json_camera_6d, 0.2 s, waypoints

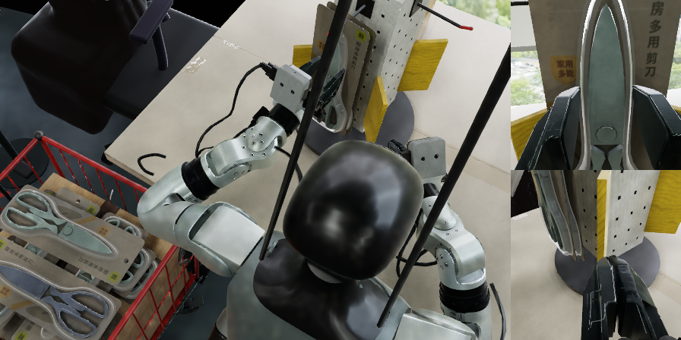R 224 -38 848, -24 -72 65, 97 -20 13, 0. L 118 -162 827, 65 -74 19, 75 57 -33, 37. Camera 870, 0 -52 -86
{"right": {"position": [0.224, -0.038, 0.848], "rotation": [-0.033, -0.663, -0.748, 0.971, -0.198, 0.132], "gripper": 0.000}, "left": {"position": [0.118, -0.162, 0.827], "rotation": [-0.137, -0.359, -0.923, 0.748, 0.574, -0.334], "gripper": 0.037}}

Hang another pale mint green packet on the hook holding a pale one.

{"right": {"position": [0.225, -0.038, 0.848], "rotation": [-0.034, -0.661, -0.750, 0.973, -0.194, 0.127], "gripper": 0.000}, "left": {"position": [0.121, -0.161, 0.831], "rotation": [-0.126, -0.372, -0.920, 0.753, 0.567, -0.333], "gripper": 0.000}}
